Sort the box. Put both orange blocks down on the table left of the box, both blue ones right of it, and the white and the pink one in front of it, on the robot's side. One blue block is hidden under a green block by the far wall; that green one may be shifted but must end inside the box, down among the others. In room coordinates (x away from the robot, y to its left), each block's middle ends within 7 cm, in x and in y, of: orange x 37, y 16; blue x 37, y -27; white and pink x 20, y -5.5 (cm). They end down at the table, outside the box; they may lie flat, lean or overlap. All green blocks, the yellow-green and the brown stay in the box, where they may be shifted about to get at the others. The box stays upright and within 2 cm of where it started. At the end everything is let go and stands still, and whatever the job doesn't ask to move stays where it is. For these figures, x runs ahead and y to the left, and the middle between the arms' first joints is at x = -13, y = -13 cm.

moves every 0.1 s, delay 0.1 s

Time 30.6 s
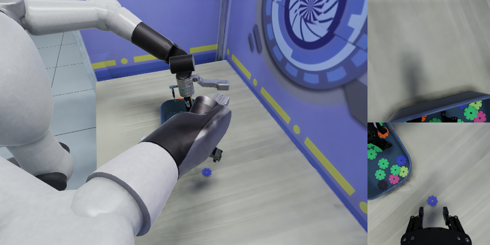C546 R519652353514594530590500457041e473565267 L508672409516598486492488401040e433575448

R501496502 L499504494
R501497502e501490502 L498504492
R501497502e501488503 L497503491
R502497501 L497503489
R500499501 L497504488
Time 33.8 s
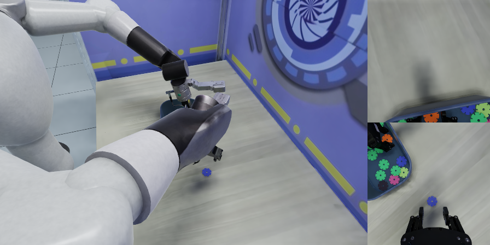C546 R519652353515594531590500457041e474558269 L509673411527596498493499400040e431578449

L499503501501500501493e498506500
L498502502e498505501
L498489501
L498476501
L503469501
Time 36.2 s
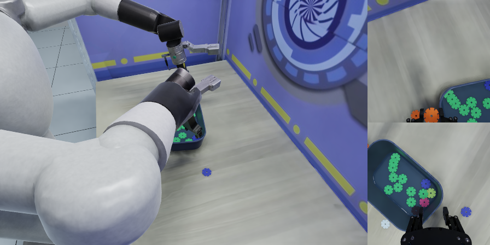C546 R507649377518594530572508431041e478562283 L505652439526597498492501400032e417567464

R479530531501510503500e496546525 L489537549
R486532515501504503500 L492551534
R498518503 L493547514
R499506500 L496535504
Re497513496 L499519498499501500509
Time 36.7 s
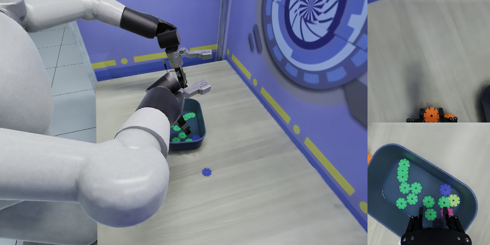C546 R499660391520593530560512421041e478577295 L501669462526597499494501400032e414573465

Re497516496 L497509499500500500509
R500502499 L499503501500500500506
R502500499
R502499499
hold
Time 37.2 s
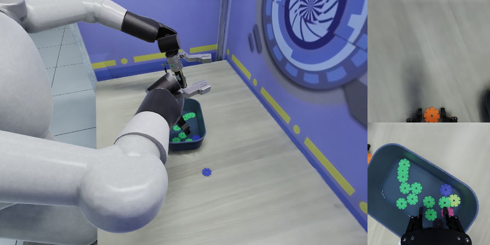C546 R499660391521593530560512421041e477580295 L501674461526597498493499400040e415575464

hold
hold
hold
hold
hold
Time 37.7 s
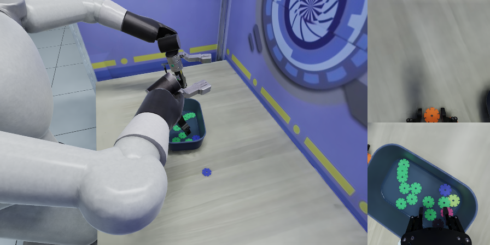C546 R499660391521593530560512421041e477580295 L501674461526597498493500400040e415575464

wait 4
R509502507 L499487500
R517504514500501500500 L499473500
R519515518 L502455501
R519526518501501500500e491520525 L503445501
R510528510e491522517 L504454501
R499524505 L503467501
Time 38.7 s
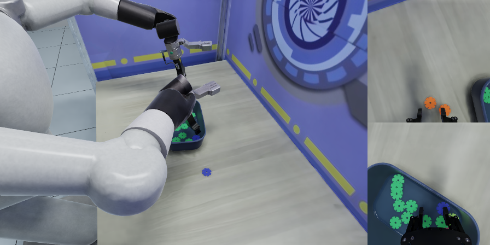C546 R509667397522593530559511420041e475584302 L501657461525597498493500400040e411568468

R496515502 L500485501
R497509500 L501493501e501488500
R495505502 L500498500e503487499
R494503504 L502497501
R492503505 L502498499
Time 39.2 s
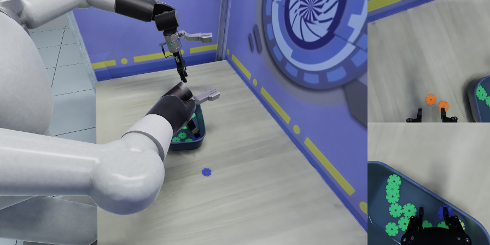C546 R508672398522593530558512420041e474588305 L501651462525597498493500400040e411562468

R491503506
R491503506
R491503506 Le503488498
R491503506 Le504486498
R490503506 L501498503
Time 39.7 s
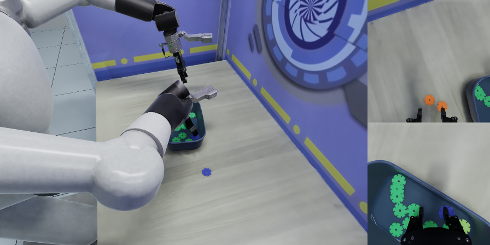C546 R507672400523593530558511420041e473589306 L501651461525597498493499400040e411561468

R490503506
R490503506
R493495505
R496487504 Le503489498
R496484489495501501500 Le504488497
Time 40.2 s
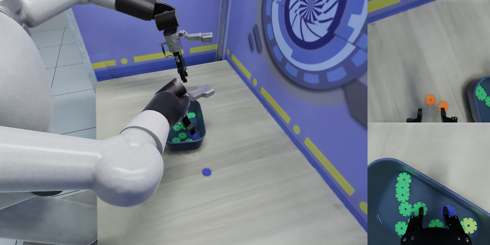C546 R504672402522593529558512420041e473589308 L501651462525597498493500400040e412559468

R495485473490502500500e502500489
R494488471491502499500e501503487
R491492476493502501500
R495495487496501501500
R499497498
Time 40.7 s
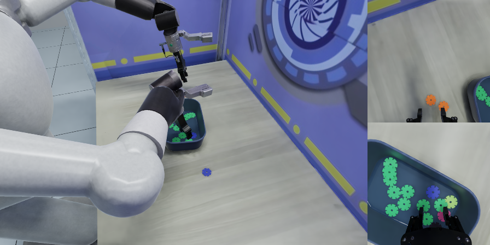C546 R501666390522597515555500417041e474588304 L501651462525597498493500400040e413557467

hold
hold
hold
hold
R513503510
R526508520
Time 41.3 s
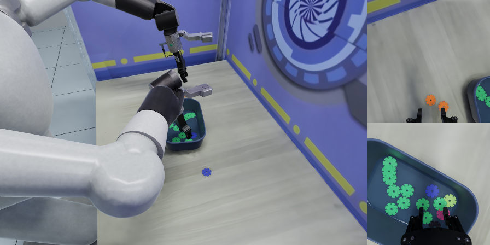C546 R502666391521597515556500417041e474588304 L501651462526597498493500400040e413556467

R522517517
R510524510
R502520503
R498512500e495510504
R498506499499499500488e496508500
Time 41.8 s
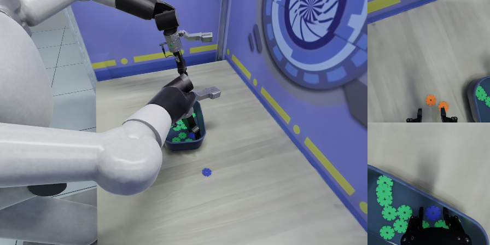C546 R509673396522596515555501417041e472589313 L501651462526597498493500400040e413556467

R496504500500500501488
R497502501500500501492
R498502501
R498488501
R498475501
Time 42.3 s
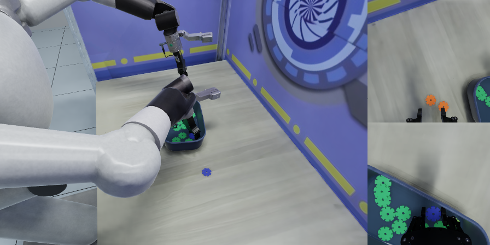C546 R509674396521597514555500417032e471590313 L501651462526597498493500400040e413556467

R503469502501500499507
R504472501
R503484501
R502494501
hold
